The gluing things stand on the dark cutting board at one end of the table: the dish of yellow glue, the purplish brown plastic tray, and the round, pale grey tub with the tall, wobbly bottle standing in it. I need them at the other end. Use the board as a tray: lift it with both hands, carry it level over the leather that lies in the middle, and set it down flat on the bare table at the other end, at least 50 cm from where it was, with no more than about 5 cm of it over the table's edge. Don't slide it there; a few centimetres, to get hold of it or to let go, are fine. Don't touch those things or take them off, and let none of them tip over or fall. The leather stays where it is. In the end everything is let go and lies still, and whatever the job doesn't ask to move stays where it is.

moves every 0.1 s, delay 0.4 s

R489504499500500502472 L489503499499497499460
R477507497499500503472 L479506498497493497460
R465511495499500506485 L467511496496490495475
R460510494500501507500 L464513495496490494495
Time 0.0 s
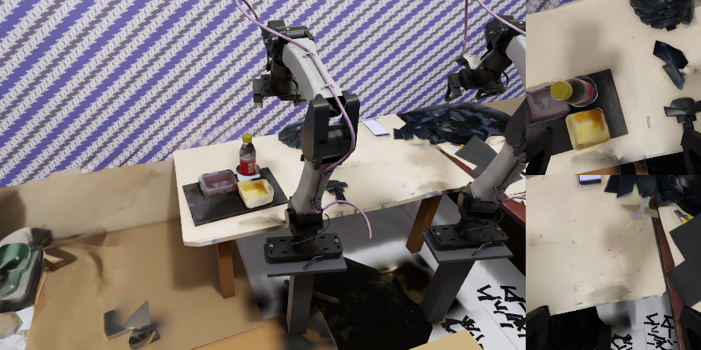C538 R646618494494587549599501510090 L511618484497587549600500506090

R460509494500503508500 L465512494497491493500
R472505496501504506500 L477507496498496495500
R472506497501505506500 L478508495498496494500
R469507497501505507500 L476508493499496493500
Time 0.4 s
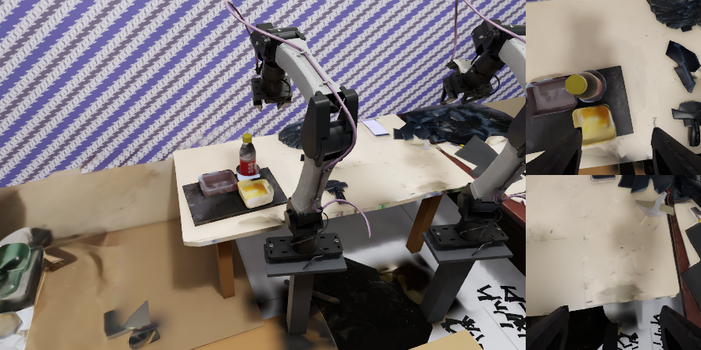C538 R636622493488588546599506514062 L500621483494589545598498519046

R461509496500504508500 L469509489499493492500
R472505498501504507500 L478506492499496493500
R472506499501505507500 L480506491500497492500
R469507499501505508500 L479507490501497491500
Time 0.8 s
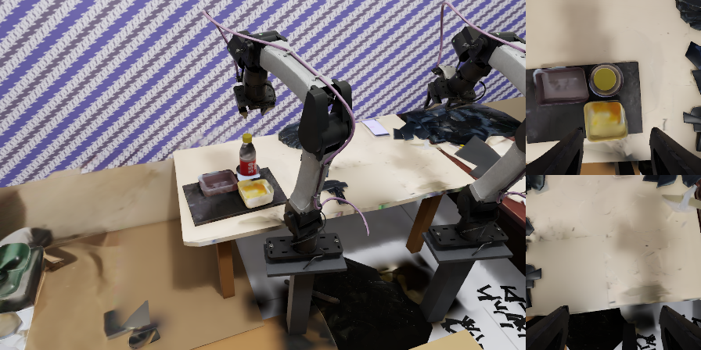C538 R624626492483588544598512514062 L490625481494591541596493529046

R460510496500504509500 L473511485501494489500
R471506499501504507500 L482508490501497491500
R471506500501505507500 L484509490502498490500
R468508501500505508500 L482508488504498490500
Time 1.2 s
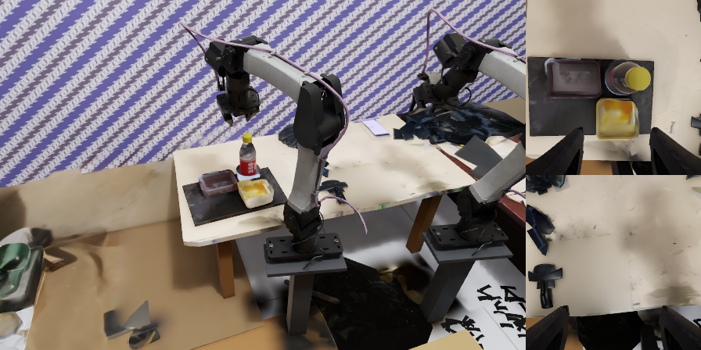C538 R613630491477588543597518514062 L480629478497592540592487538046

R460513499499503509500 L475511484504495488500
R470511501499503507500 L483509488503497490500
R469511502500504507500 L486510490505498490500
R466510501500504509500 L486510488507498489500
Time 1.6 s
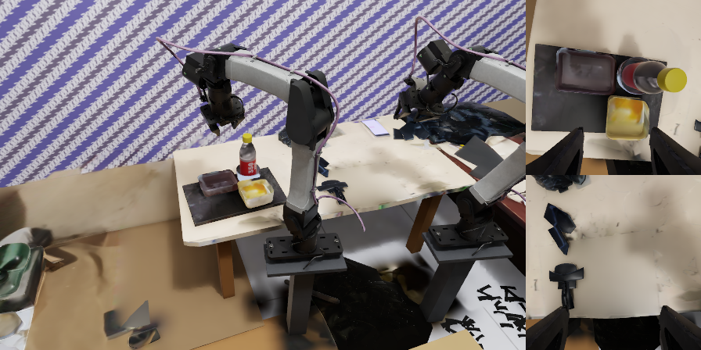C538 R602633489471586542596525514062 L471633473502592539587479545046

R458514499499503510500 L480513484508496487500
R469510501499503508500 L485511488506498488500
R467510502500503509500 L489510491508499489500
R464510502500503510500 L490508491510499489500
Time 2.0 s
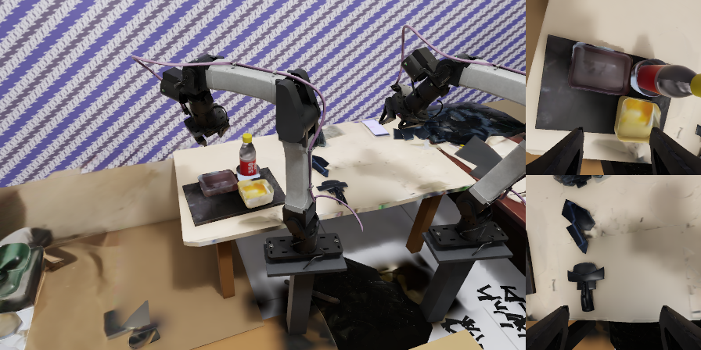C538 R592637487465585540594532513062 L462638468506590542581471550046

R457514499499502511500 L487511487512497487500
R466511501499502508500 L490509490510498489500
R466509501500502510500 L493509493511499489500
R463509501500502511500 L494508495513499490500
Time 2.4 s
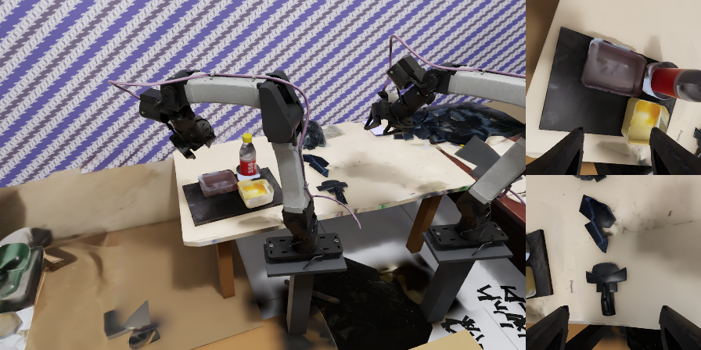C538 R581642486459583539591539512062 L455644463512588547575461553046

R457514498499501512500 L490510492514498488500
R465511499499501510500 L493508494512498490500
R464510499499502511500 L494507496513499490500
R461509500499502513500 L496506498515499491500
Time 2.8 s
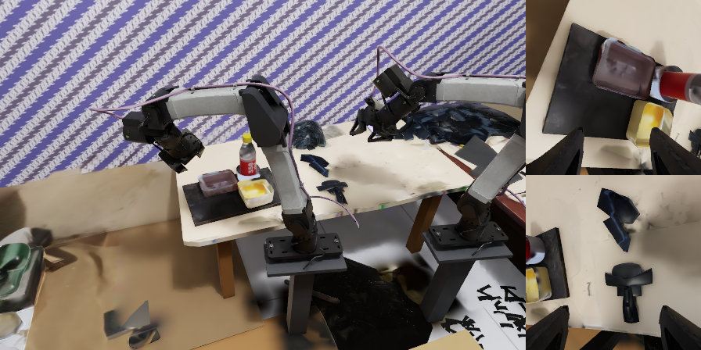C538 R571646486453580538588546511062 L449650459518582554568450553046

R455514498498501514500 L493510496516497489500
R465512498498501512500 L496507496513498490500
R465511499498501513500 L496506499514498491500
R461509499499500515500 L496505501516497492500
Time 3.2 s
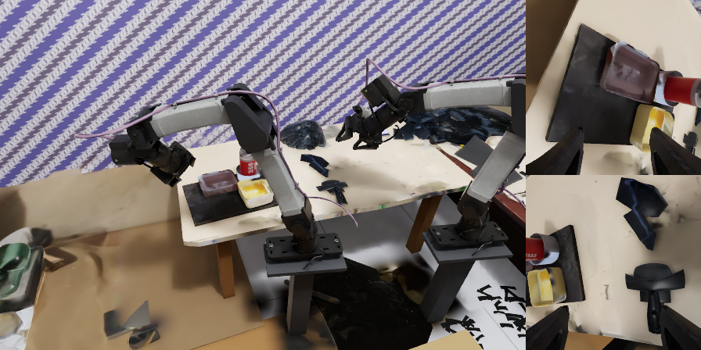C538 R560652485447576537584554509062 L444655456522576562563441551046

R455514497499500516500 L495508500518496490500
R464511497499499513500 L497506499515497491500
R464510497499500515500 L497507501515497491500
R461508499499500517500 L497505503517496492500
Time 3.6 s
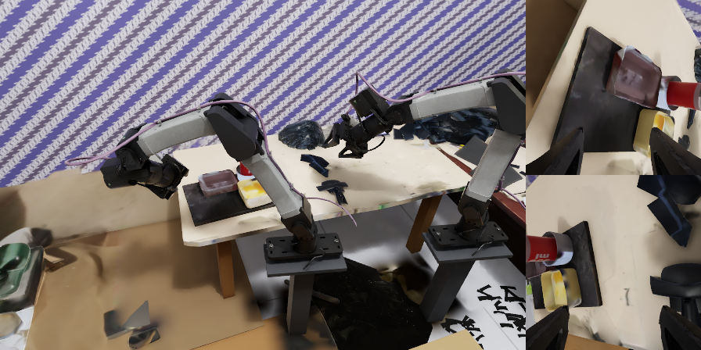C538 R550658484440572535578562507062 L441661453525568569557432546046

R456515497498500519500 L495508503518495491500
R465511496498499515500 L497505502516495492500
R466510497498499516500 L497506503516495492500
R466506499499500516500 L497505505516495493500
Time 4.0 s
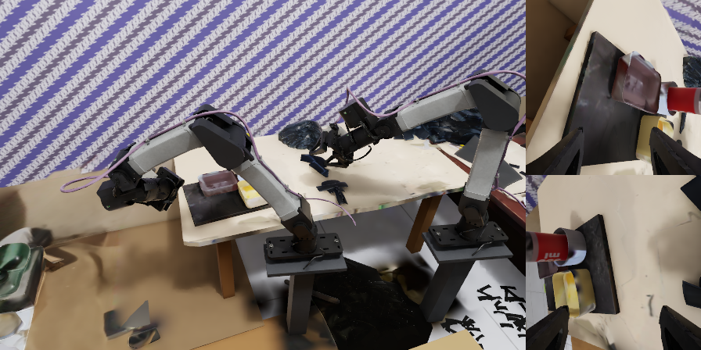C538 R540664483432565533571571506062 L439667452526558577552424540046

R465509498499500516500 L496507505516494492500
R470510496499499513500 L497507504515494491500
R477501497500499512500 L498500503512495493500
R480497499501499509500 L498496503511495494500
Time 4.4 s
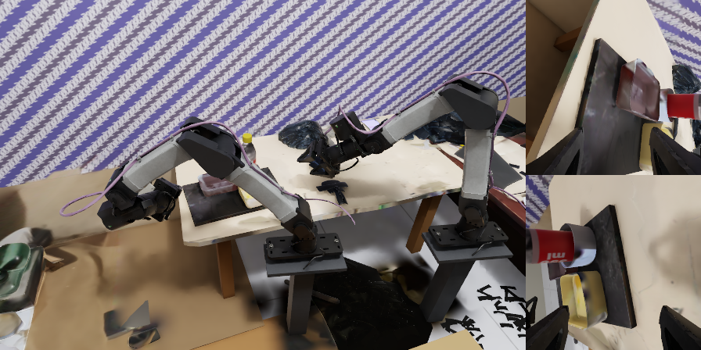C538 R531671483425558531562579504062 L437673452526548584547418532046

R482497499502500507500 L499495503510496494500
R483501498501499505500 L499496503510496494500
R484501499501499504500 L500498502509496493500
R485499501501500504500 L500497502508496493500
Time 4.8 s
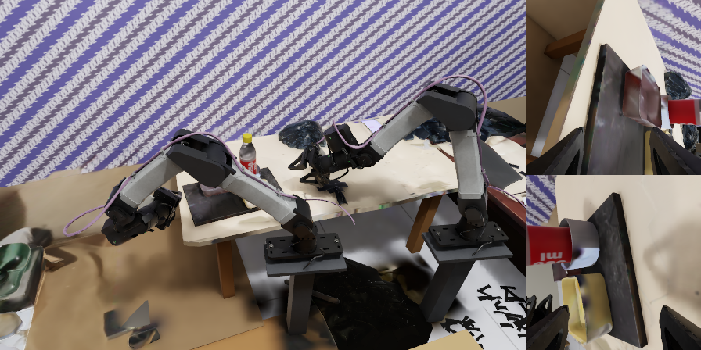C538 R525677482420552530556583502062 L436678453525539588543414526046

R485498501502500504500 L500496501507496493500
R485500500502500504500 L499496501507495493500
R486501500502500503500 L500497501507495493500
R489499501501500503500 L500496501506496493500
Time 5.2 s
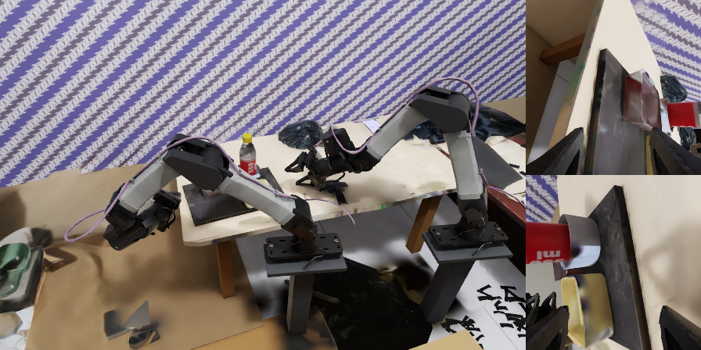C538 R522679481420552529555584502062 L435680454524535590542412522046

R491496502502501503500 L501496500506497493500
R492494502502501503500 L501495500505497493500
R492494502502501503500 L501493500505497493500
R493495502 L502492500504497494500
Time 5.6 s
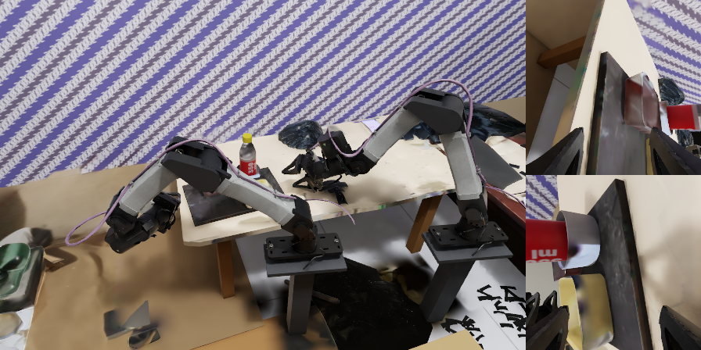C538 R520681480419551529554584503062 L435680454523532592541411521046

R493495502 L502492500504497494500
R494496501 L502494500503497494500
R496498501 L502495500502498494500
R499499501 L502497500501499496500
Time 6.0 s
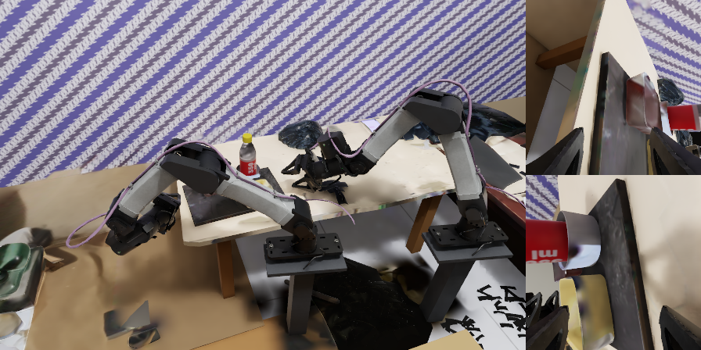C538 R520681481419550529553585503062 L435681454523531592541411520046

L502499500
hold
hold
hold
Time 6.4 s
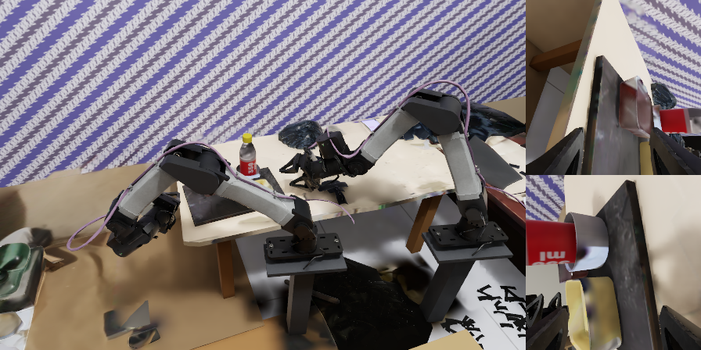C538 R518680481418548530551586504062 L435679454522527594536409518046

R497505504 L500507499
R494509508 L500514499500499500500
R491513512 L501521498
R491513514499500501500 L500525498
R492511513499500502500 L501526499499498501500
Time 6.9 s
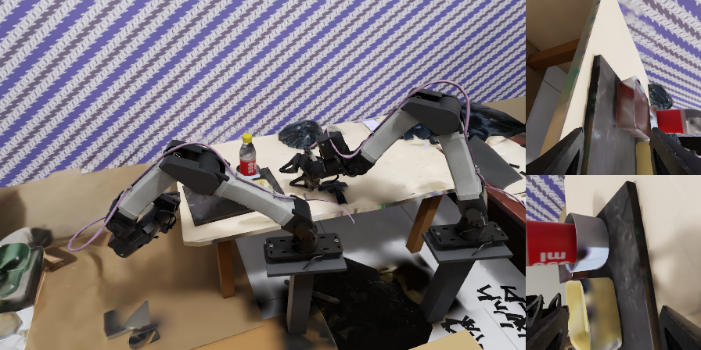C538 R518680481418548530551586504062 L435679454522527594536408518046

R493509514499500504500 L500526499
R493507510498500504500 L500526499499498501500
R492506507498499504500 L498527498
R493507502498499503500 L500521499
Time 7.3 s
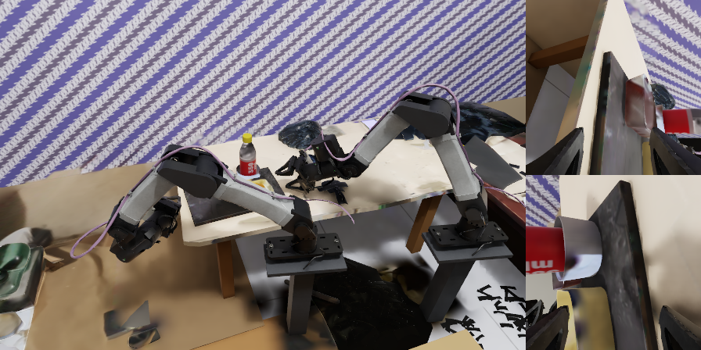C538 R514685484418548531552586503062 L435685453522527594534408518046

R494509499497499503500 L501513500
R495509497497500502500 L501506501
R494509495497500501500 L501504501
R491509493497500501500 L501503501
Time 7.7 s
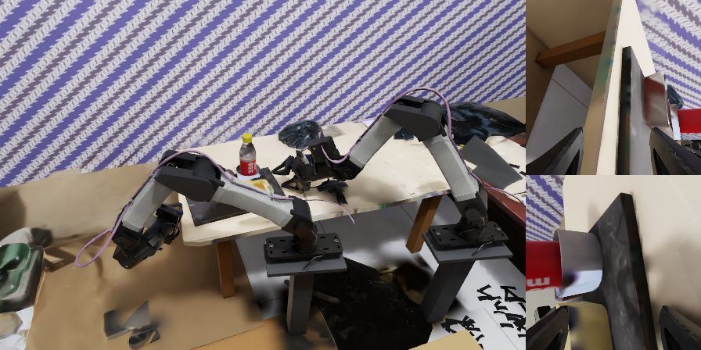C538 R511685487416544531547588503062 L436691453521527594534408519046

R487509489497500501500 L502502501
R484509485497499501500 L502502501
R481509481496498501500
R481509478496497502500 L500499501
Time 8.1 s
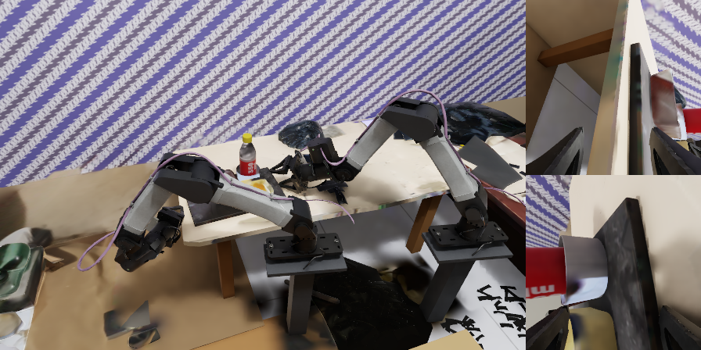C538 R510685488415541534544590501062 L436692453520527594534408519046

R482509476495496502500 L500498501
R483509475495495501500 L500498502
R486510475495494500500 L499497501
R486510474495493500500 L499496501
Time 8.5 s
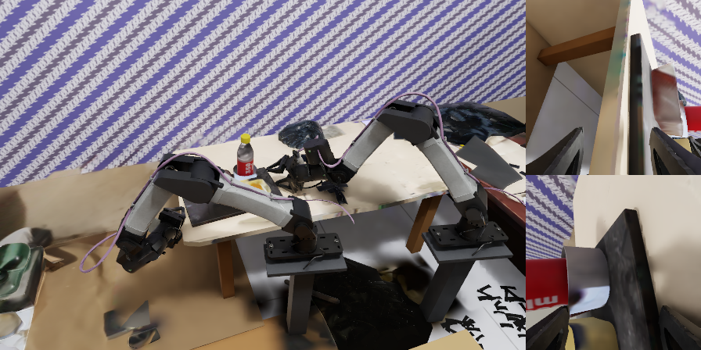C538 R506685489416539538542591500062 L437693453520527594534408519046

R486510473495493500500 L499495501
R484510472495492501500 L500495501
R484510471495492501500 L500495501
R486510472495491500500 L500496501
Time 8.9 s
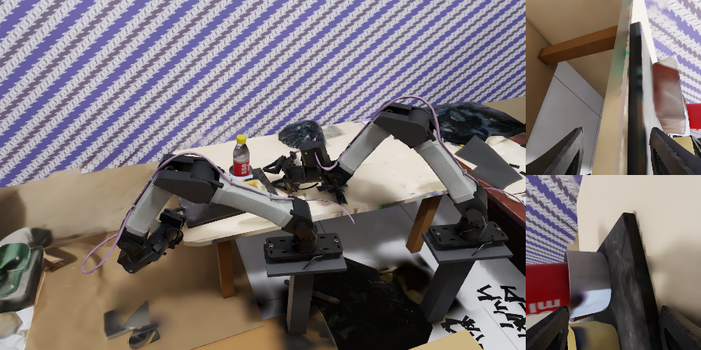C538 R504685489416537540540592498062 L437694453520527594533408520046

R489510473496491499500
R490510473496491499500
R491510473496491499500
R491510473496491499500
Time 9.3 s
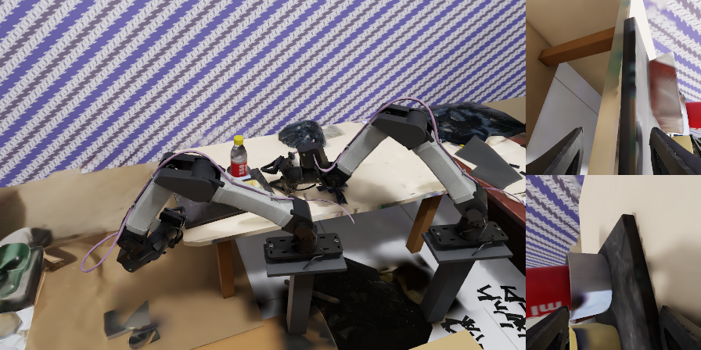C538 R502685489416536541538592498062 L437693453519528594534408520046

R491510473496491499500
R491510473496491499500
R491510473496491499500
R487510470496491499500
R484510466496491499500
R480510462495491499500
R479510460495490499500
R480510460495490498500
R482510461495490498500
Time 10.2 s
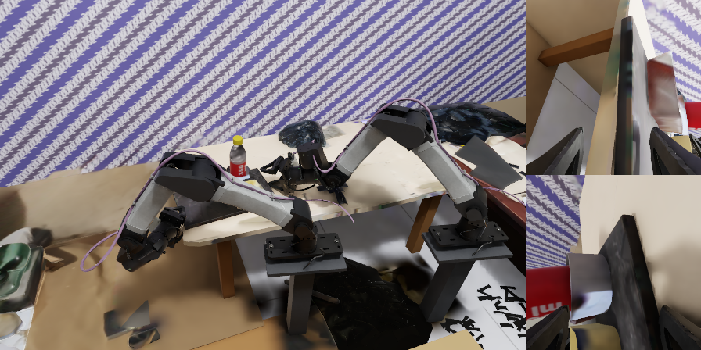C538 R501685488416535542538593498062 L437693453519528594534408520046

R486510465495490498500
R488510468495489499500
R491510472495489499500
R492510476495489499500
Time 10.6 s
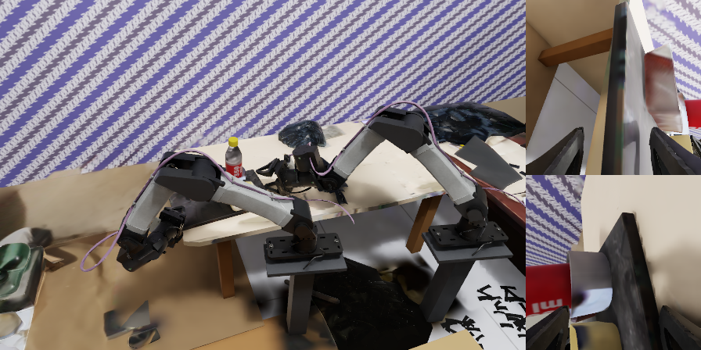C538 R498685486417535543538593498062 L437693453519528594534408520046

R494510479495489499500
R494510479495489499500
R495510481495489499500
R496510484495489499500
R498510486495489499500
R499510488495490499500
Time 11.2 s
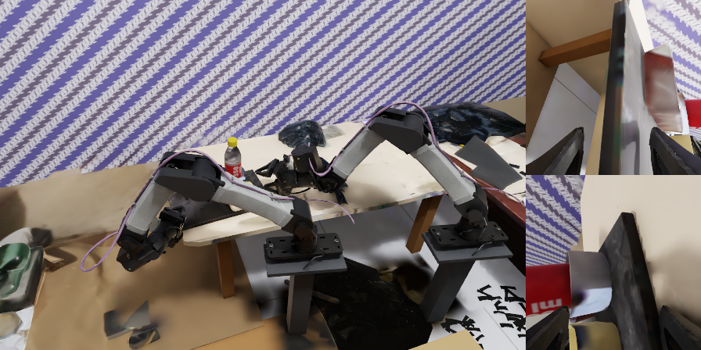C538 R498685486417535543538593498062 L437693453519528594534408520046

R500510489496491498500
R500510489497493498500
R500510489497493498500
R500510489497494498500
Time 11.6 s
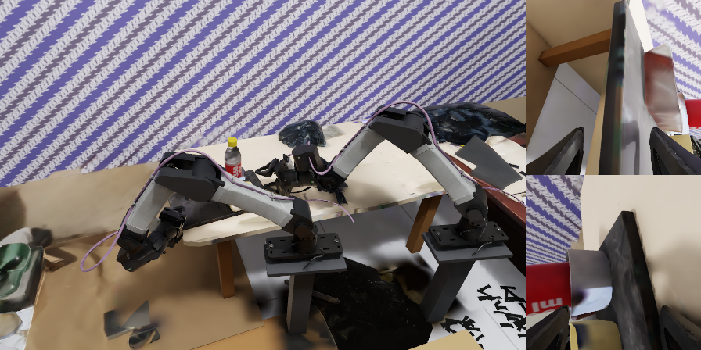C538 R498685486415535540537593497062 L437693453519528594534408520046

R500510489497494498500
R500510489497494498500
R500510489497494498500
R500510489498495498500
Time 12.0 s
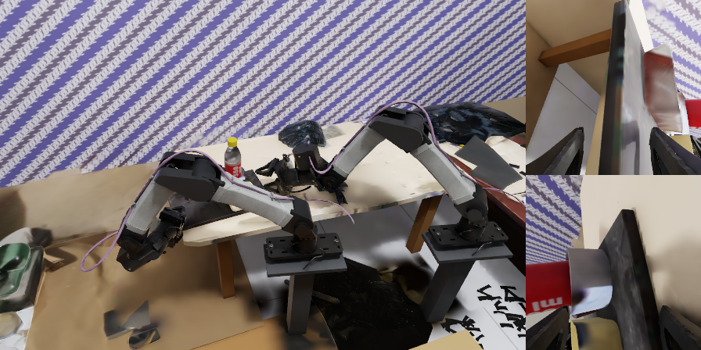C538 R498685486415535538537593497062 L437693453519528594534408520046

R500510489498495498500
R500510490498496498500
R500510490498496498500
R500510490498497497500
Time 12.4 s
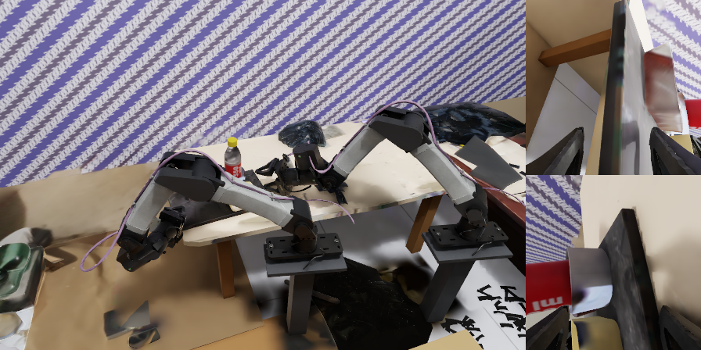C538 R498685486414535537537593497062 L437693453519528594534408520046

R500510490498497497500
R498510489498497497500 L501500499499498500494
R495510488499497497500 L501500498499496499494
R502502492498493499500 L500499499499497500487
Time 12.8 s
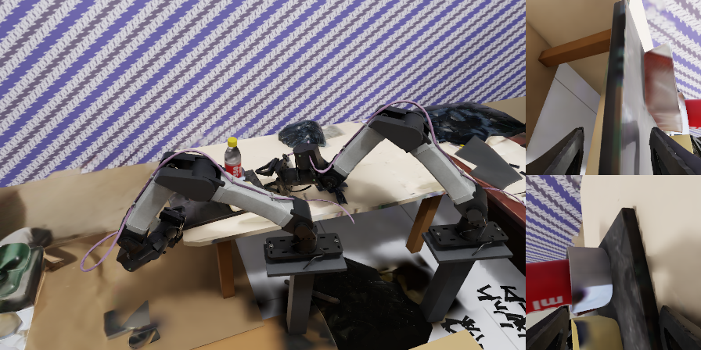C538 R498685486414535536537593497062 L437693453519528594534408520046

R508494495497490501500 L500497499498498498487
R514493488497491501500 L501496500498499497487
R519492482498494500500 L502495500497500497487
R516492489 L503493500494500496487
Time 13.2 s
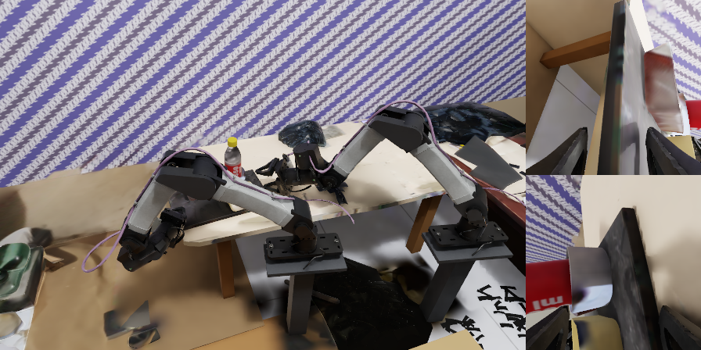C538 R498685486413535536537593497062 L437693453517528595535409521036

R510492498501502498500 L503492500491501495490
R505492507502504499500 L503496500488502494493
R506492510502506498500 L503495500487502493494
R506492510502506498500 L503496500487502494494
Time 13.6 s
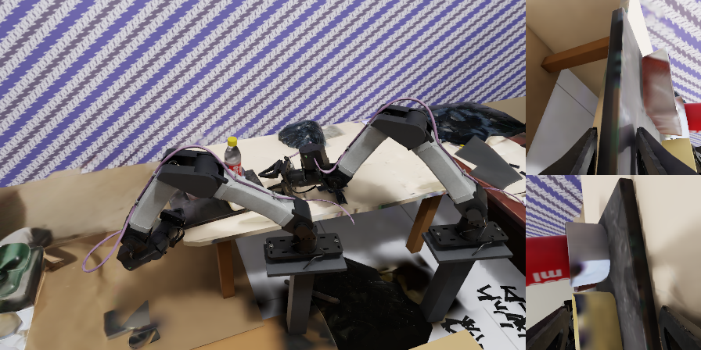C538 R501685479409534523535594498061 L436691453514527595535409521023

R506492510502506498500 L503497500487502495504
R505492510502506499500 L503499500489502496500
R503492510502505500500 L503501500491502497500
R500497509502504501500 L503503499493502497500
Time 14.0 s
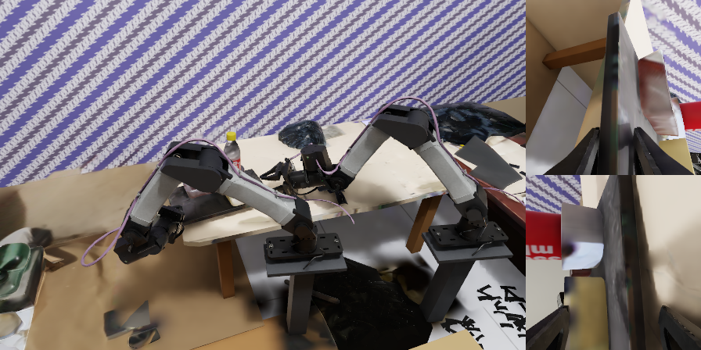C538 R501685478409535522535594498061 L436688453515532593531409527023

R497502508502503501500 L503504499494503498500
R493504507 L503504499494503498500
R489506507 L503504499494503498500
R482506508 L503503500494502498500
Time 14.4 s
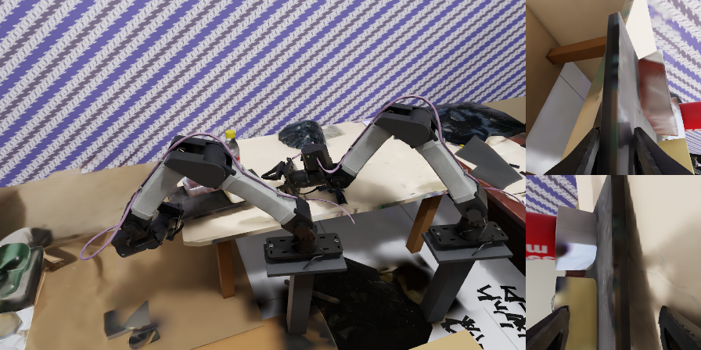C538 R503685479410537525537593497061 L436687453515536592530409530023

R478508508 L503503499494502498500
R475506508 L503504499495502498500
R476504507 L503505499496502499500
R482504504 L503506499497502500500
